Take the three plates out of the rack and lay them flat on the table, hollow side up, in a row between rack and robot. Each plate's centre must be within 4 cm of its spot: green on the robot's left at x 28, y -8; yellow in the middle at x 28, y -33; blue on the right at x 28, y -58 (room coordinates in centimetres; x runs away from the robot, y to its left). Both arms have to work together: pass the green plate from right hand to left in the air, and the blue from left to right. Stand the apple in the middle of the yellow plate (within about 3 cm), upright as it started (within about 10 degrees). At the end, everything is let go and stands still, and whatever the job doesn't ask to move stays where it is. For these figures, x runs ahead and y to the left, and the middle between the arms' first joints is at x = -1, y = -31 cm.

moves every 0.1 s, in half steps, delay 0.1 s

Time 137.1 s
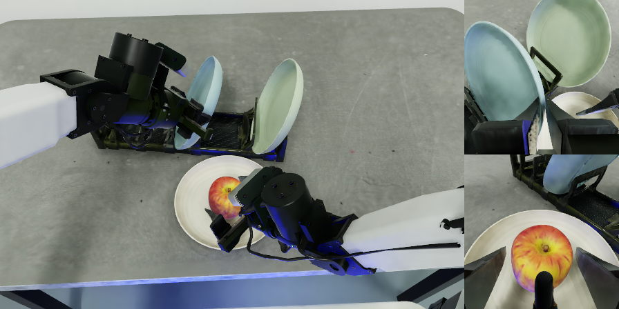C555 R498644332437551558568500573086 L491619357557569546570489430006

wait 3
R508486490 L508482492
R519472483 L519462485
R531456473 L529430475
R540450464 L537408470
R556450462488504497500 L538404458502502504494
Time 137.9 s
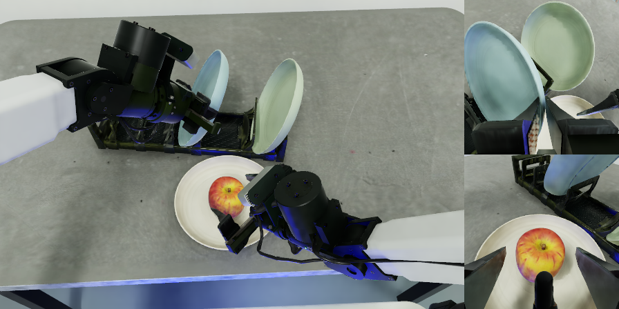C555 R502636328436549559567500574086 L496611354557569545570488430006

R570456467480506497500 L534414447504506510494
R575470473472510499460 L517456443509514518494
R571476479470510501460 L502494444513518523494
R547490486476506501460 L494510464511514521494
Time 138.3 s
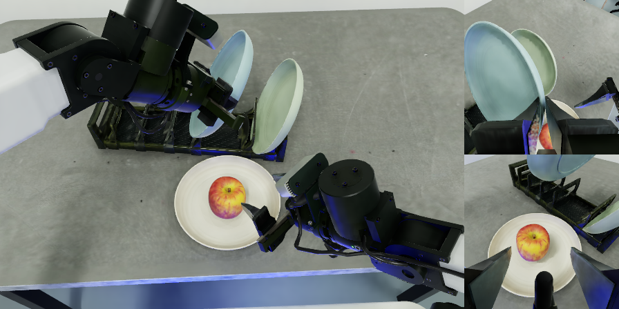C555 R515626323438554556571508570063 L503597344557570544565495424006

R545488486476506503477 L489514468515516521494
R553478486472508505489 L492516458519522523494
R557470486468510505500 L492518450521526525494
R553476482466510505500 L492518452521528527494
